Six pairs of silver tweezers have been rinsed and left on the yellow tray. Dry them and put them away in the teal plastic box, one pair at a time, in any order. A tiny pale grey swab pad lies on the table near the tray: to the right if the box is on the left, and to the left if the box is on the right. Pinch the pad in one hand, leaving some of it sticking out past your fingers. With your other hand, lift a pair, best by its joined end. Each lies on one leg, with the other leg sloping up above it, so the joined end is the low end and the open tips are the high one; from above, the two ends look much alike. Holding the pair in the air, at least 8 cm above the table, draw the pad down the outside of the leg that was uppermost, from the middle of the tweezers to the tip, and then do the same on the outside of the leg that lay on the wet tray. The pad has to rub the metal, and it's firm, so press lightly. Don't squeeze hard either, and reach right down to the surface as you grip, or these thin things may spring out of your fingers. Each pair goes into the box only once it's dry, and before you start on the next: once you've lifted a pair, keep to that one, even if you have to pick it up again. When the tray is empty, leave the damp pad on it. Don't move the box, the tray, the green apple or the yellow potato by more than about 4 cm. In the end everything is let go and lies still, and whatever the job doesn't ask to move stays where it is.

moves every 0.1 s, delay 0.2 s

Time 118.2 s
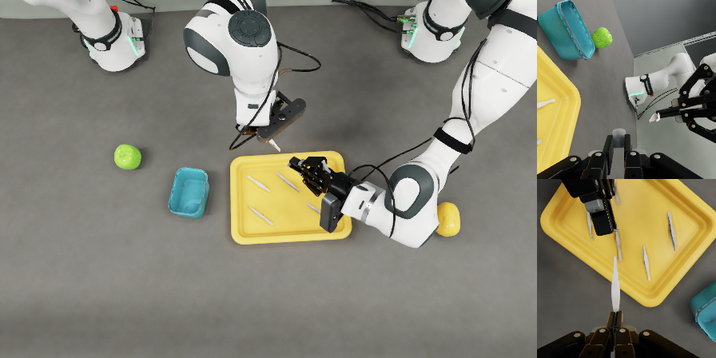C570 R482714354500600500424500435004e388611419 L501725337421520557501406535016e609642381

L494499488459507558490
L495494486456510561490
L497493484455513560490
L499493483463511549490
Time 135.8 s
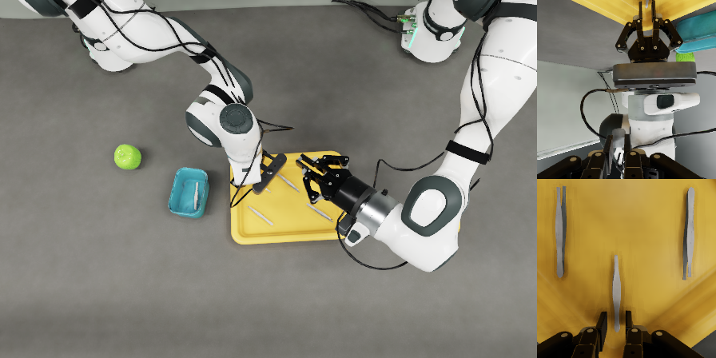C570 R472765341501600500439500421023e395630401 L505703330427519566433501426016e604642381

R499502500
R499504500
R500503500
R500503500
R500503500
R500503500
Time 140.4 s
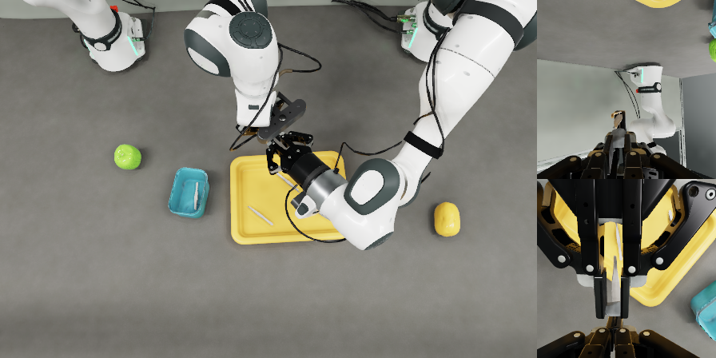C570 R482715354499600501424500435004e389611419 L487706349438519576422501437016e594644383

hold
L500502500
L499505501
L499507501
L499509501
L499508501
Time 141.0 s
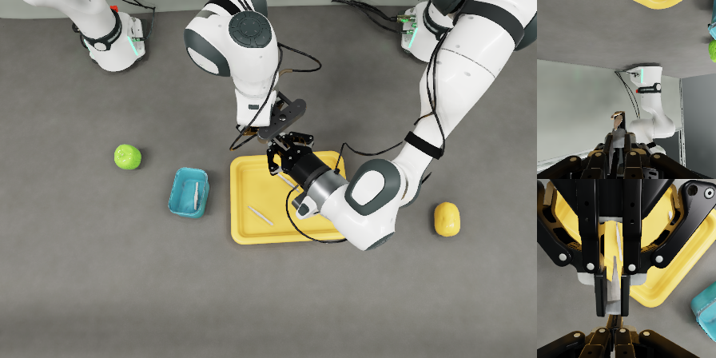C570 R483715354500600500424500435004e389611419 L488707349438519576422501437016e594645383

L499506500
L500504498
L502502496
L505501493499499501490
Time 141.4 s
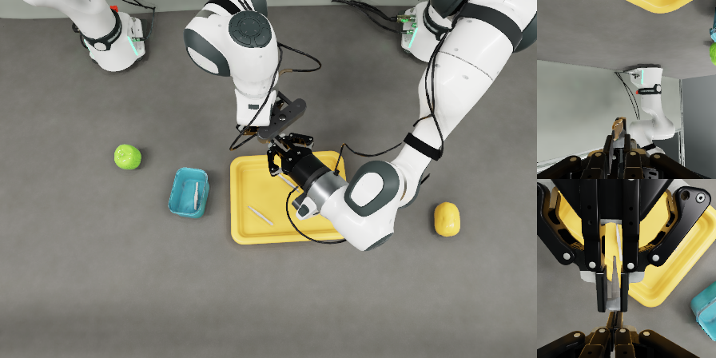C570 R482715354500600500424500435004e389611419 L488709349438519576422502437016e594645383

L507500489499498501490
L510500487
L511499486499497501490
L511499486
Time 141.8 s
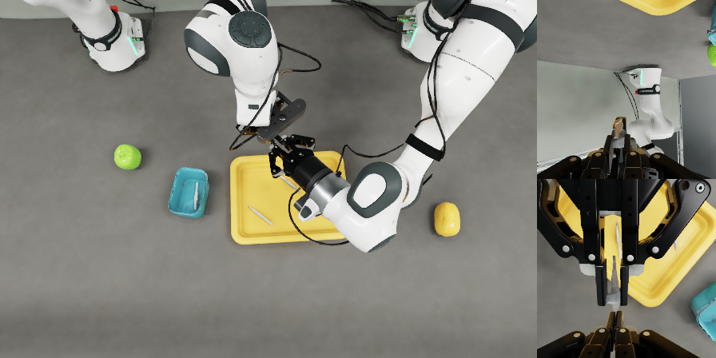C570 R482715354500600500424500435004e389611419 L489709348437519576423501436016e595646382

L510499487499497500490
L508499490
L506500492
L504500496
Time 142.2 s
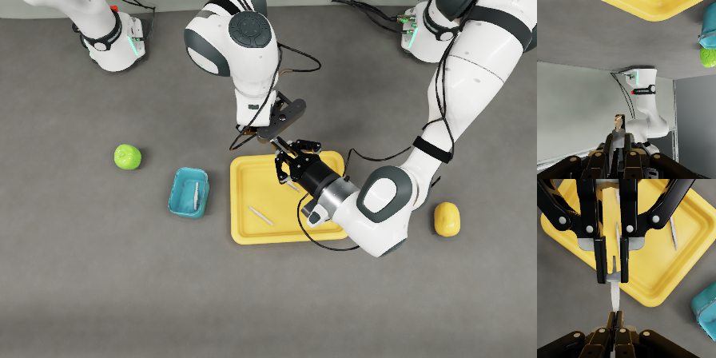C570 R482715354500600500424500435004e389611419 L492709344435519574425501434016e597646382

L502500497
hold
hold
hold
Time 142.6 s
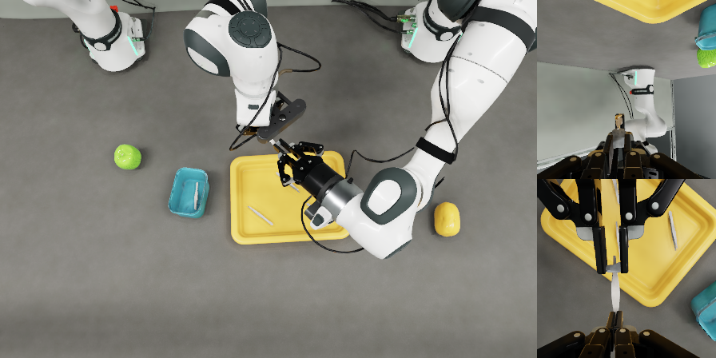C570 R482715354500600500424500435004e389611419 L493708343434519573426501433016e598646382

L503499497500499500490
L505499495
L508498491500498500490
L511497488500497500490
L516496485500496500490
L518493483500496501490
L513494488494499507490
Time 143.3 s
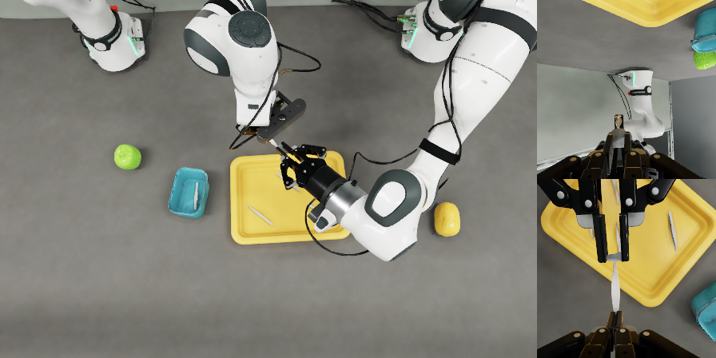C570 R482714354500600500424500435004e389611419 L495709340433520572427501432016e599646381

L507496493487502512490
L502503499472506525490
L500510501458509534490
L499514502451509539490
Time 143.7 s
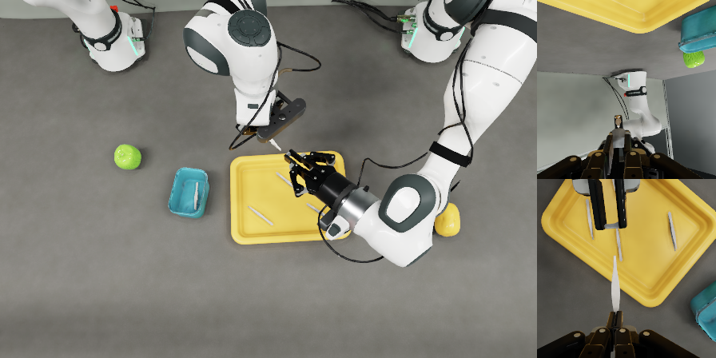C570 R482714354500600500424500435004e388611419 L499709336431520569428489431016e601645381

L501511504461507532490
L503511507461507532490
L504506508471505523490
L504508507466505528490
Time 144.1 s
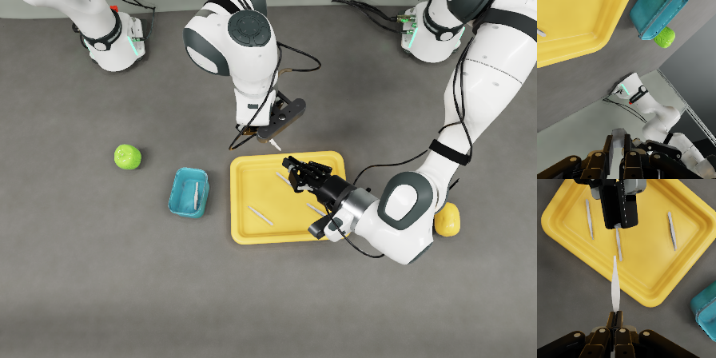C570 R482714354500600500424500435004e388611419 L498714334428524565437438453016e602644381

L504506508474504522490
L503508507468504529490
L503506507475503523490
L502508506469503530490
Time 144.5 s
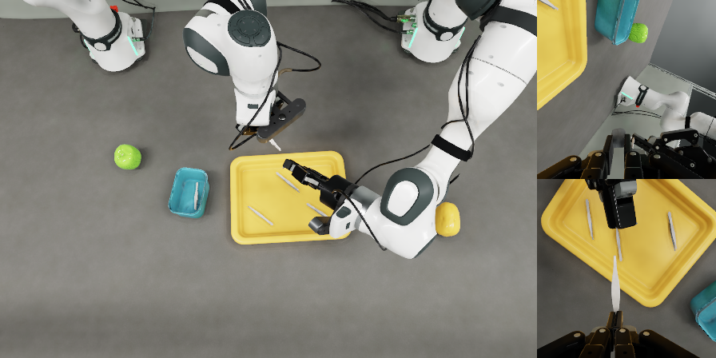C570 R482714354500600500424500435004e388611419 L498717333425524561456412481016e605643381

L501505506476502524490
L500507505470502532490
L498504503477501526490
L497507502472502535490
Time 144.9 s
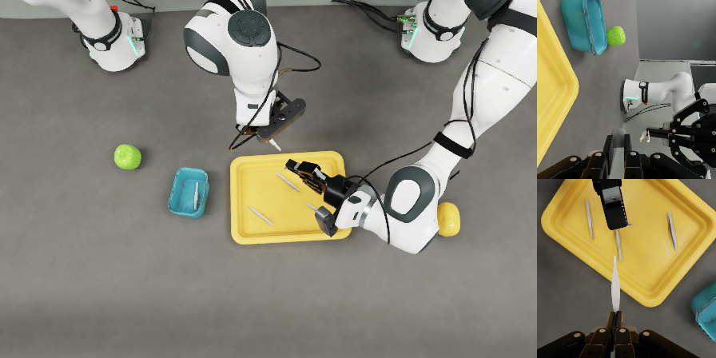C570 R482714354500600500424500435004e388611419 L499720334422522558481403512016e608642381

L496504500480500528490
L495507499472501538490
L495507498465504547490
L494506497457507556490
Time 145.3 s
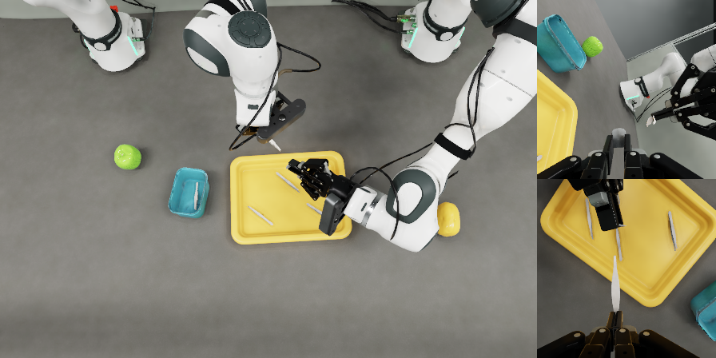C570 R482715354500600500424500435004e389611419 L500723335420516557510409540016e612646379

L495503496454511559490
L496502494453513558490
L497500492462511547490
L497500491471509537490
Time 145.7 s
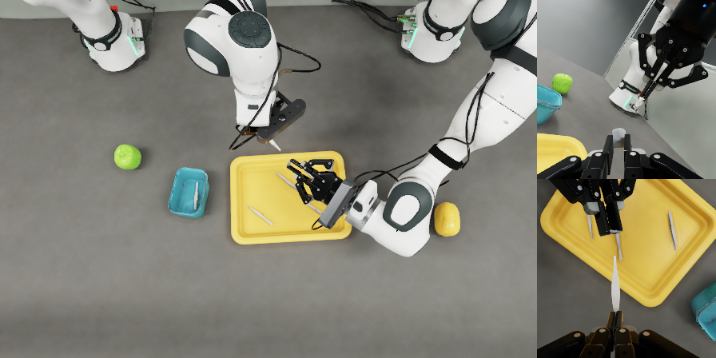C570 R482715354500600500424500435004e389611419 L500725337421501561553452569016e614657375

L490500499483506522490
L483500508491506512490
L475497520496507506490
L470495529498508503490
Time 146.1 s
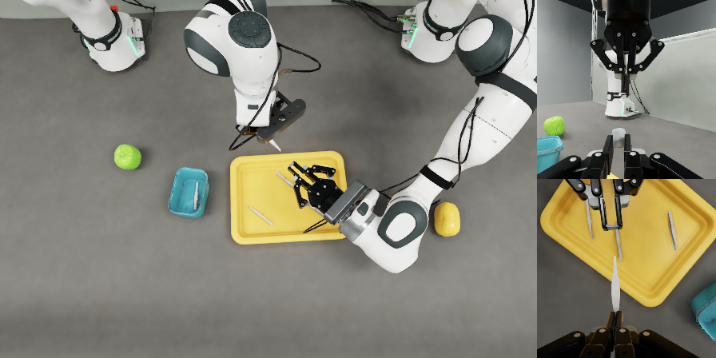C570 R482715354500600500424500435004e389611419 L500725335428493569569495572016e611672373

L470493531499508502490
L473492530499508501490
L479493524499506501490
L484493520500505500490
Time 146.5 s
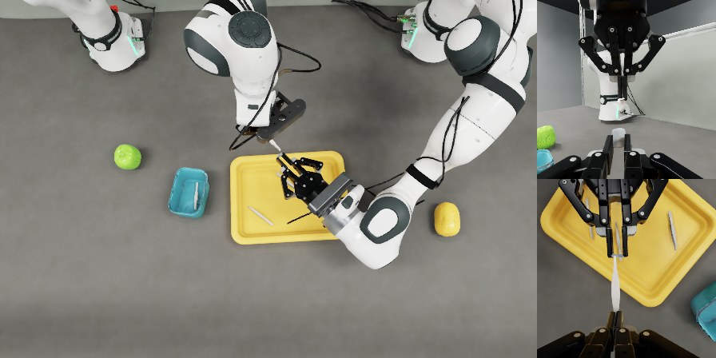C570 R482715354500600500424500435004e389611419 L493724342432493573574499568016e606674374

L489495515500504500490
L493496511500503499490
L495497509
L497498507
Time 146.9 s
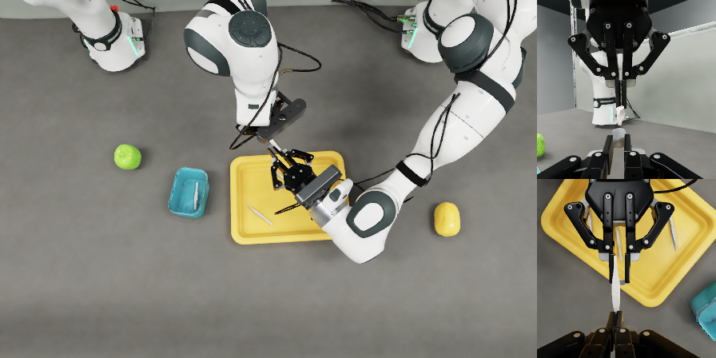C570 R482714354500600500424500435004e389611419 L488722347435492576576500565016e603674374

L497498506
L498498506
L498498506
L498498506
L498498505
L499499503
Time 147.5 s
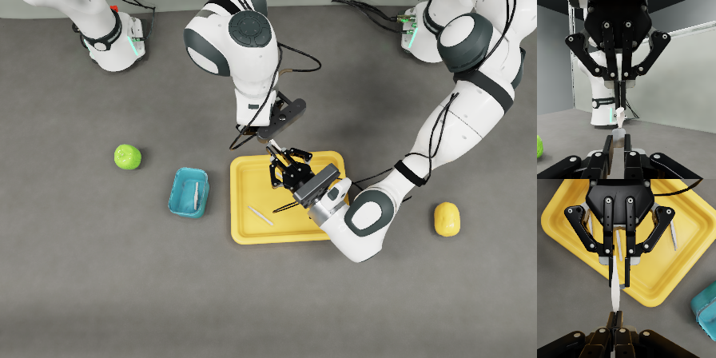C570 R482714354500600500424500435004e389611419 L487722348436492577577500564016e603673374

L501499502
hold
hold
hold
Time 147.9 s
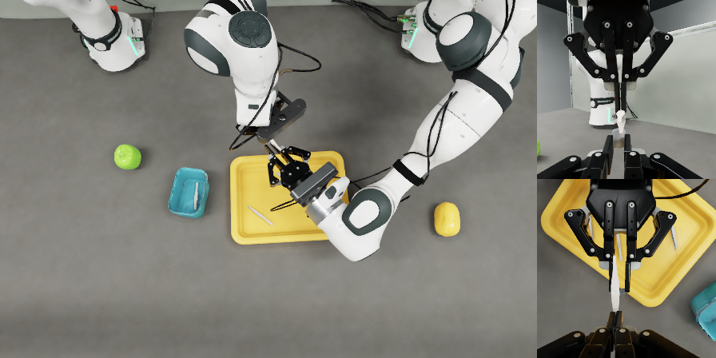C570 R482715354500600500424500435004e389611419 L486722349437493577577499563016e602673374

hold
hold
hold
hold
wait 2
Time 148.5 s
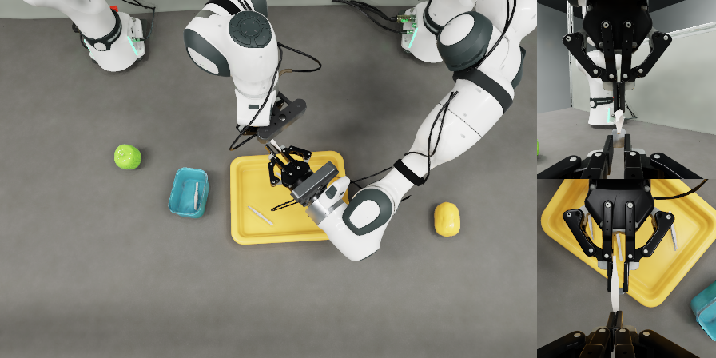C570 R482715354500600500424500435004e389611419 L487722349437493577577499563016e602673374

L499497500
L499493499
L499491499
L499490499
L500491499
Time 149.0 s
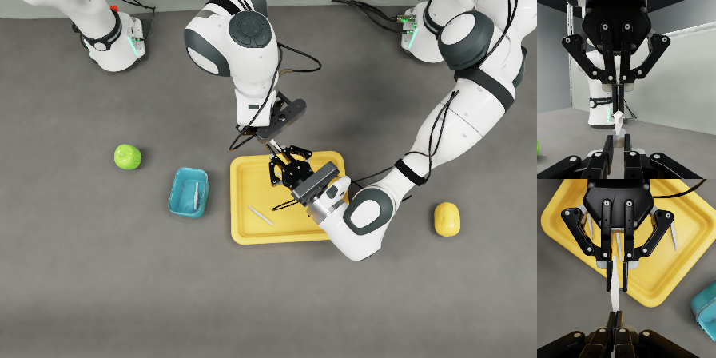C570 R482715354500600500424500435004e389611419 L487721349437493577578499563016e603672374

L500493499
L501495497
L502496495
L504496492501498501490
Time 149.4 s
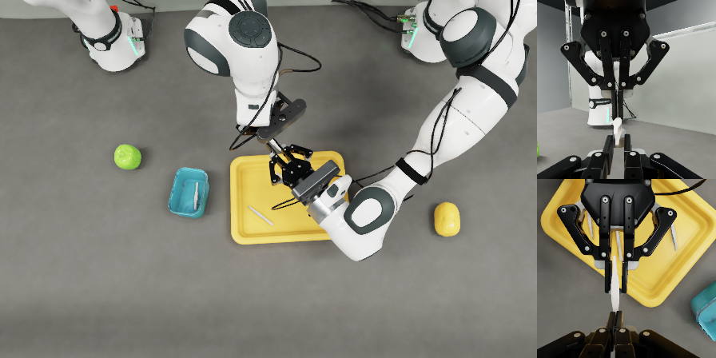C570 R482715354500600500424500435004e389611419 L488719349437494578578499563016e603670374

L506496489501497501490
L508496487501497501490
L509496486501496501490
L509496487501496501490
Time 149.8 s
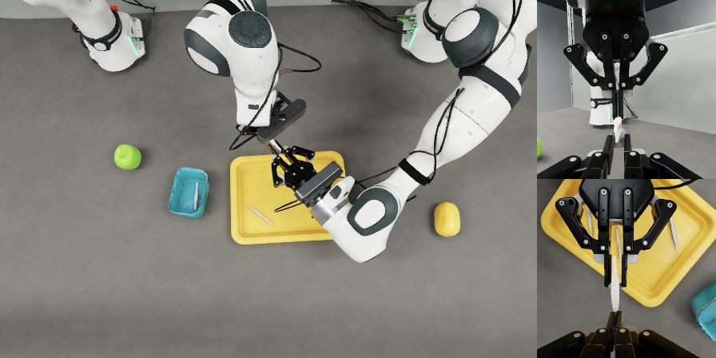C570 R483715354500600500424500435004e389611419 L489719347436494577577499564016e604670374

L508496488501497501490
L505496490501497501490
L503496492
L500496494
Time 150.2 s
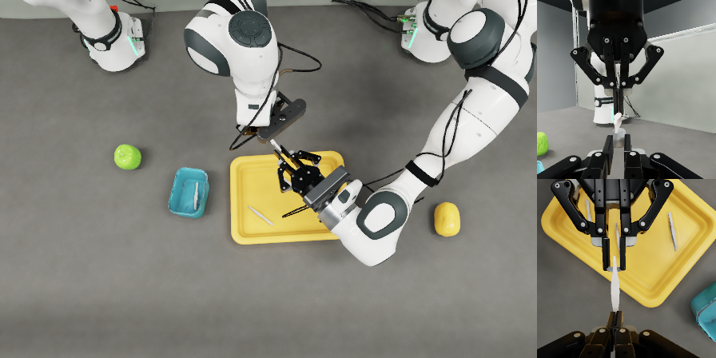C570 R483714354500600500424500435004e389611419 L493719344434494575575499566016e607670374

L499496496
L498495497
L498495497
L498495497
L498495497
L498496497
L498496497
L500496495
L502496493501498501490
L506498489501497501490
L509499485501496501490
R490501497501504500496 L513500481501495501490
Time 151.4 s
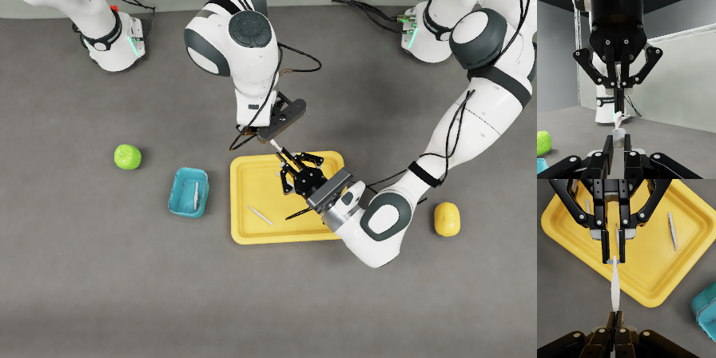C570 R483714354500600500424500435004e389611419 L494719342433494574574499567016e608670374

R480501494502509500496 L516501478501494502490
R457500485504522499496 L514501483507497495490
R436497478506532498496 L510500488514499490490
R417497473507540499496 L508495491530503476490
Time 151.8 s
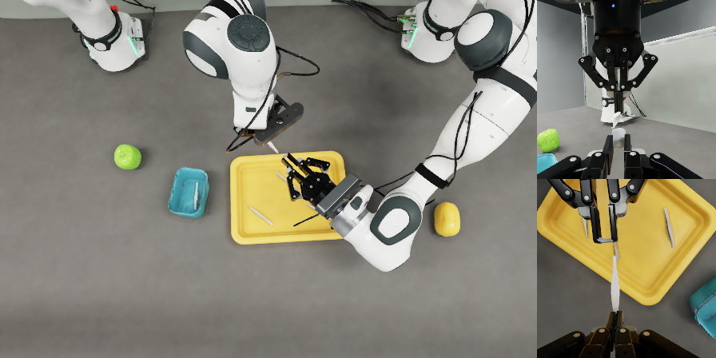C570 R480716353499600501421500439004e388611419 L498719337430494571572498570016e610670373

R406496472508544499496 L508490490543505466490
R404512475508546501496 L509488488553505457490
R406529479509546501496 L510488486557505453490
R418547484508541502496 L510489487558504451490
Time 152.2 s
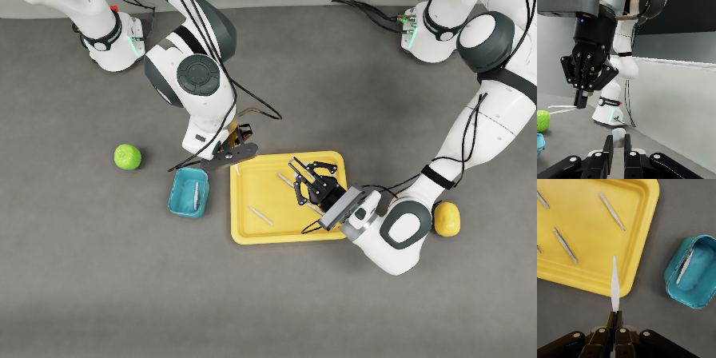C570 R459719342500599510403503474004e382609417 L502716334429489569567460562016e612670373

R431559486507536502496 L511488489559504449490
R456566490504525501496 L512488492559502448490
R478571493502517500496 L513487494559501447490
R495562496500509499496 L514488494557499445490
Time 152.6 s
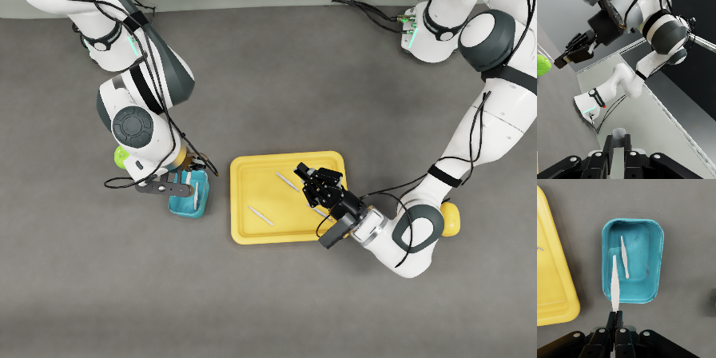C570 R432732336502598519401499515004e377610414 L505712329424484564534408517016e613667373

R503551498499505498496 L514489494556498444490
R504534498498503497496 L514489495553498445490
R504515497498502497496 L509493498538498459490
R504507497498502497496 L508494497538498458490
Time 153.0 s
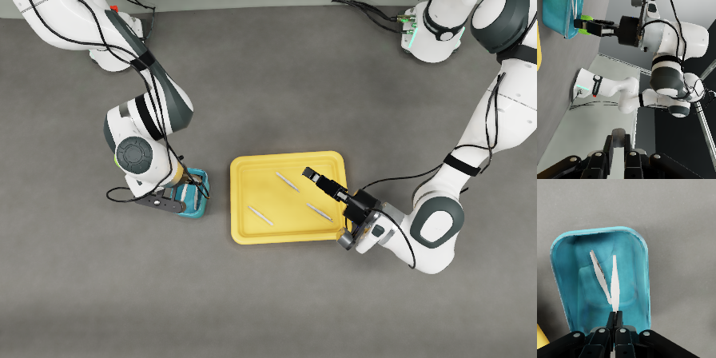C570 R428752336502598521403497524004e378616406 L509708325418492557480411459016e616654376

R504504497498501498496 L506496497538498457490
R504502497498501498497 L502499497532498464490
R503505497498501498497 L503497496534500460490
R504506497498501498497 L503499497528501465490
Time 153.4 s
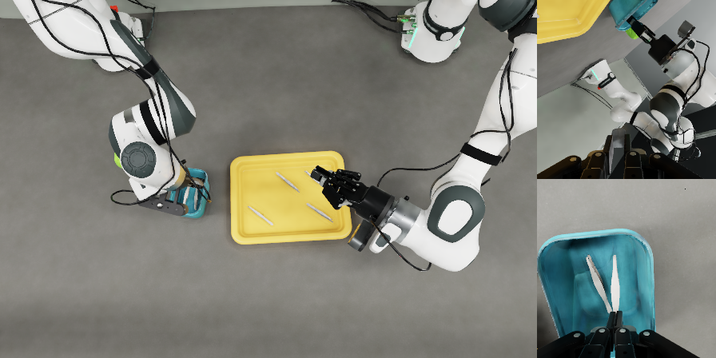C570 R428757336502598521403497525004e379618404 L514704323417505555450450429016e616644379

R504506497498501498497 L503501497525502467490
R504503497498501498497 L503504499515504478490
R504500497498501498497 L501506500507504487490
R504498496498501498497 L500509501502504493490
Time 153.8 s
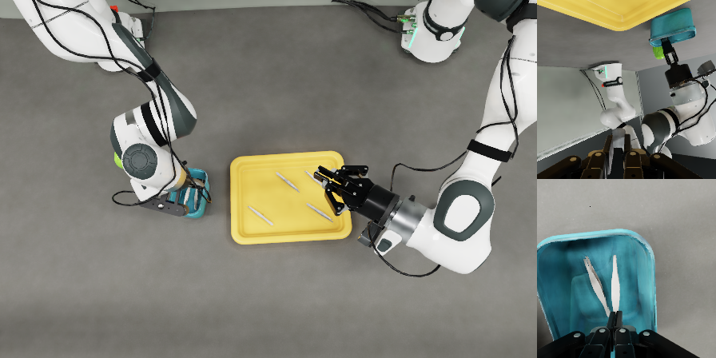C570 R428759336502598521403497525004e380619403 L515701321419515557442492419016e613641381

R504497496498501498497 L500510502500504496490
R504497496498501498497 L500510502499504497490
R503497498 L500509502499504497490
R502498499 L499508501499503498490
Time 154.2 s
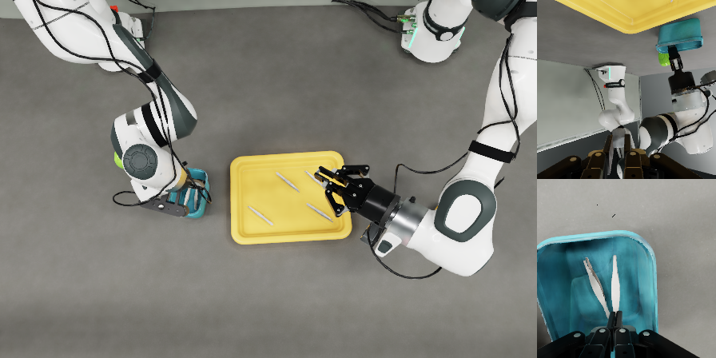C570 R428759336503598520403497525004e380619403 L515701321420517558441500419016e612641381

R501498501 L498505499
R501498502 L498504498
R500498502 L499502498
R499498502
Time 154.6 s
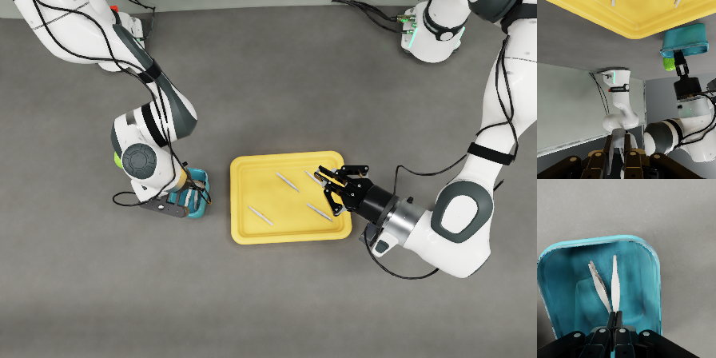C570 R429759335504598519403499526004e380619403 L515703322422519560439500421016e611642381

R499498502
R498498501 L501498500
R498498501 L501498501
R498498501 L501498501
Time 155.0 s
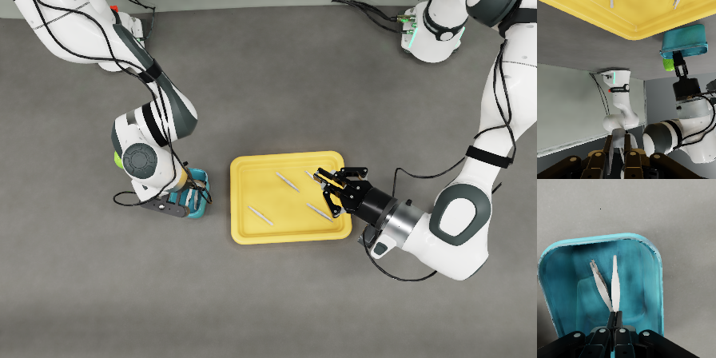C570 R430759335504598519403499526004e380619403 L515703321422519560439500421016e611643380

R498498501 L501499501
R499498501 L501499501
R499498501 L501499501
L501499501
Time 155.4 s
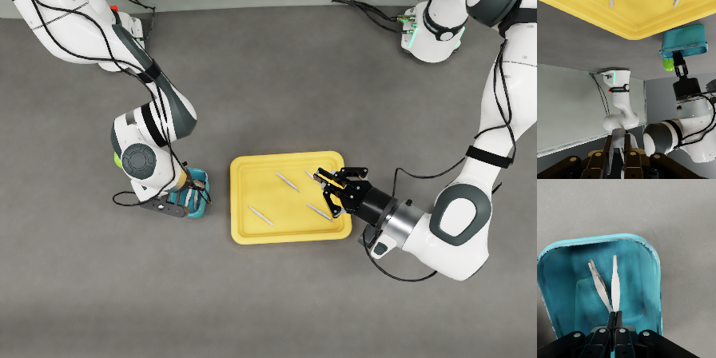C570 R429759335504598520404499526004e380619402 L515703321422519560439500421016e611643380

hold
L501499501
hold
hold
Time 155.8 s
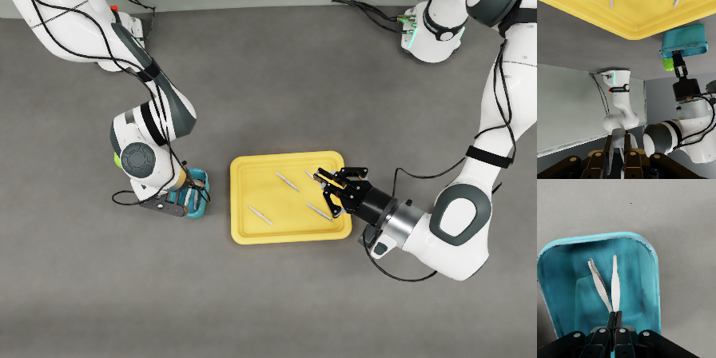C570 R429759335504598520404499526004e379618403 L515703321422519560439500421016e611643380

L501499501
L500499502
L500499502
L500499502
L500500502
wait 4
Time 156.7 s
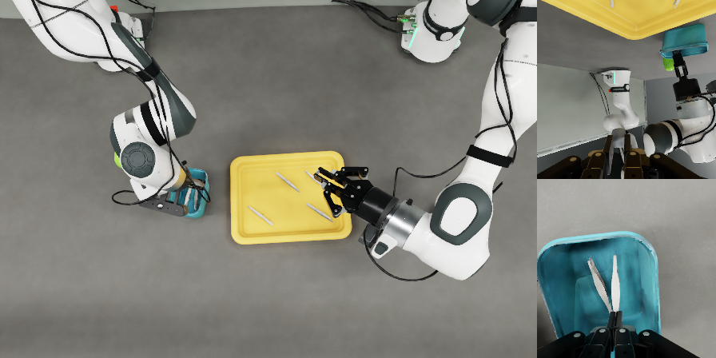C570 R429758335504598519404499526004e379618403 L515703322422519560439500421016e611643380

hold
hold
R500501500500500500514
R500501500500500500510
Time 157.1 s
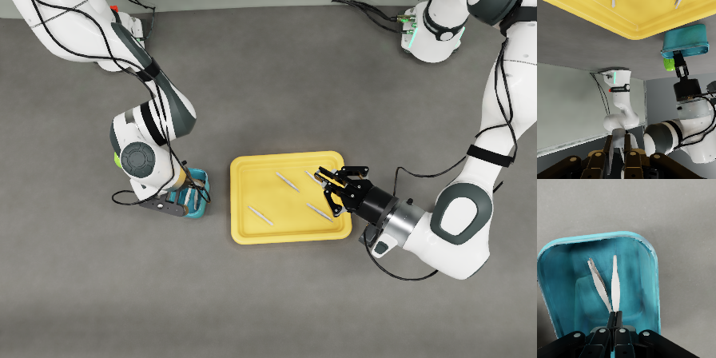C570 R429758335504598519404499526004e379618403 L515703322422519560439501421016e611643380

R500501500500500500510
hold
hold
hold
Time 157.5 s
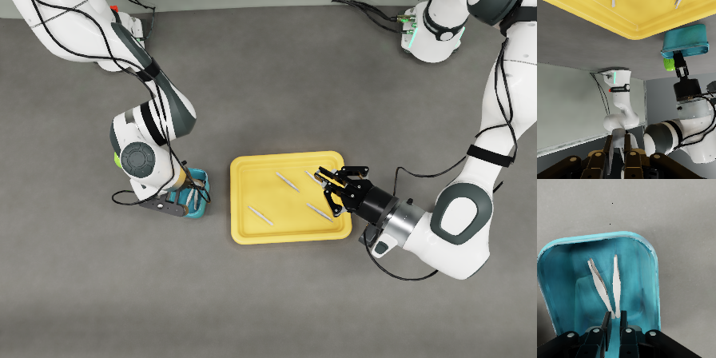C570 R429758335504598519404499526013e379618403 L515703322422519560439501421016e611643380

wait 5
R501491499
R501482499
R501467499
R500453500
R501448501501501500500
R503448501501503500500
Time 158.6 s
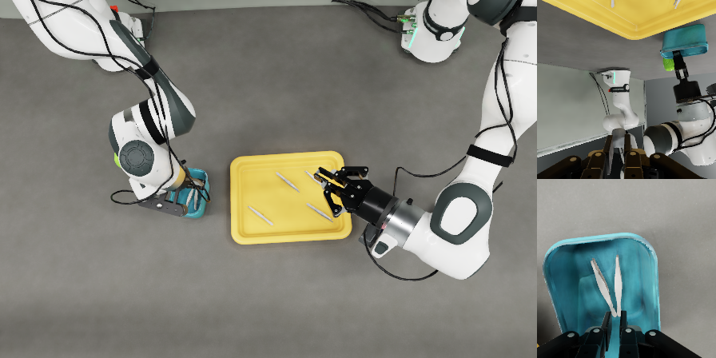C570 R429756335505598519403500526013e379617404 L515703322422519560439500421016e611643380

R511463497502512501500
R519478494503521502500
R533490487503534504500
R544497482504543505500
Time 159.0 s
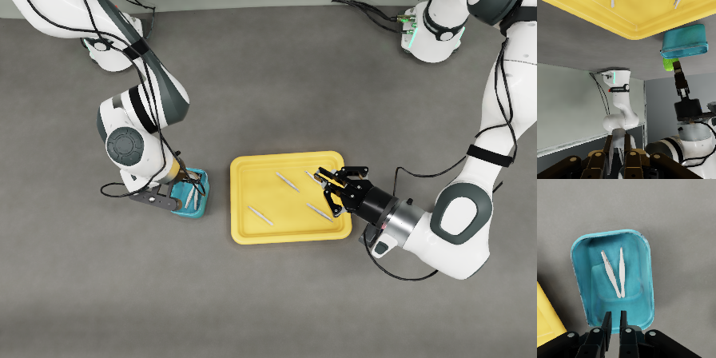C570 R430743334506598518405500530013e377612409 L515703322422519560439500421016e611643380

R554501475504550506500
R559505470504554507500
R560507467503556507500
R560507465503557508500
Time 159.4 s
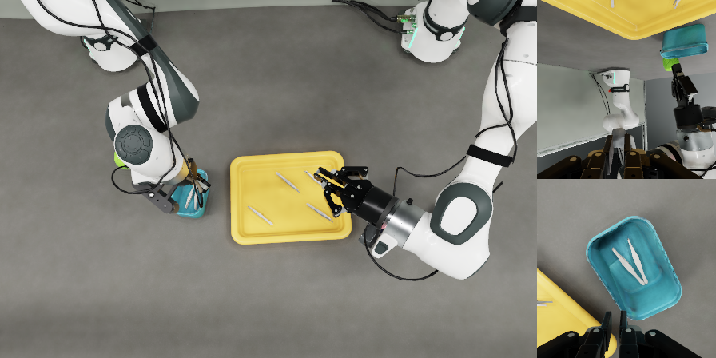C570 R442739330510598516425497566013e380614409 L515703322422519560439500421016e611643380

R560507465502557509500
R560506464501557509500
R560505465500557510500
R560506465500557510500
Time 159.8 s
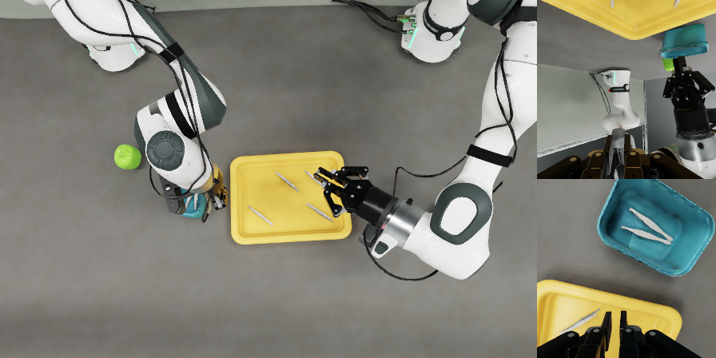C570 R458740322512599511474493596013e390622405 L515703322422519560439500421016e611643380

R557506467499553510500
R554506468498549510500
R545512471498541509500
R538517475498534508500
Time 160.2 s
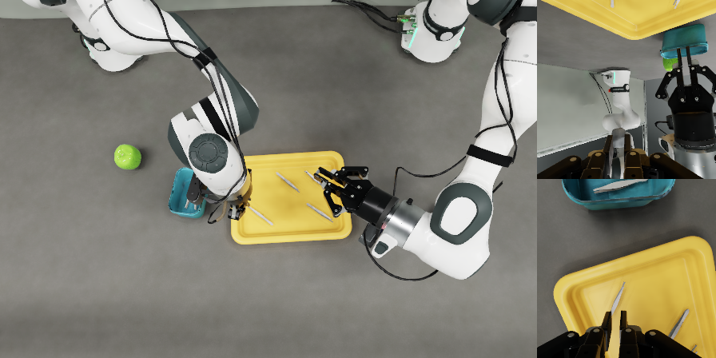C570 R474740314508600505530493595013e401632403 L515703322422519560439500421016e611643380

R527530481498523507500
R519541486498515505500e526562494
R512548491498508504500e523554498
R508550494498504504500
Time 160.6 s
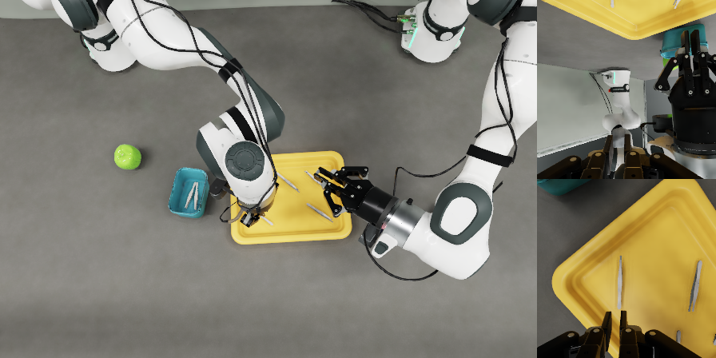C570 R483744308503600502559496580013e409647400 L515703322422519560439500421016e611643380

R508539497498502504500
R509528497498501502500
R508516496
R507508497e510520505
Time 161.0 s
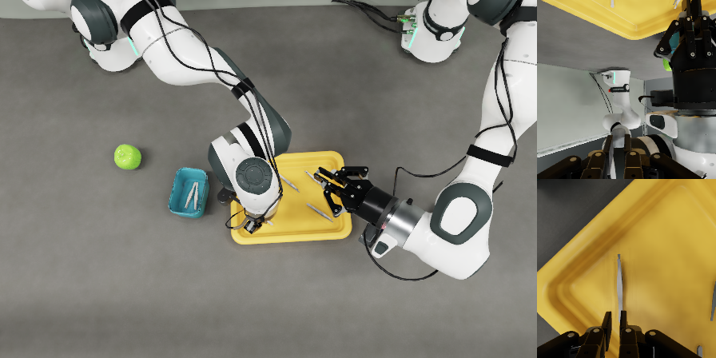C570 R484758307501600502563498578013e413657400 L515703322422519560439500421016e611643380

R507504497e511518507
R506504498498500502500
R507504501498498503500
R507505503499498503500
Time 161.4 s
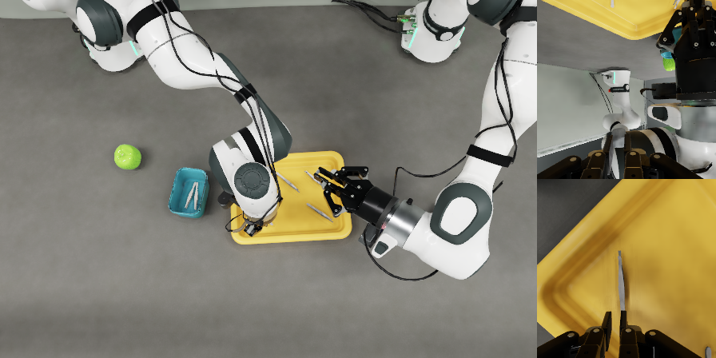C570 R484760306503600502565497576013e414660400 L515703322422519560439500421016e611643380

R506504503499498503500
R505503502500498503500
R505503502500499503500
R505503502
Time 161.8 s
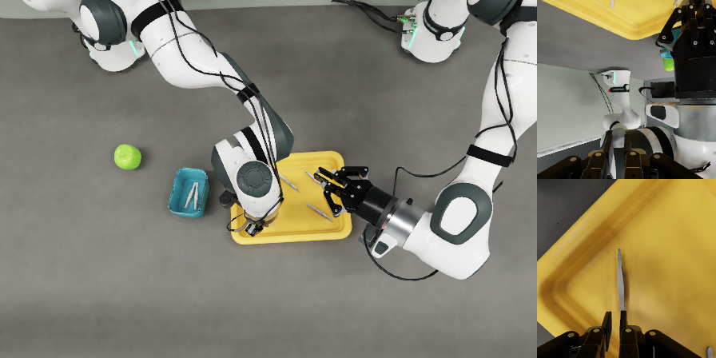C570 R484761306502600501565498576013e415661401 L515703322422519560439500421016e611643380

R504502501
R502501500
hold
R499498499
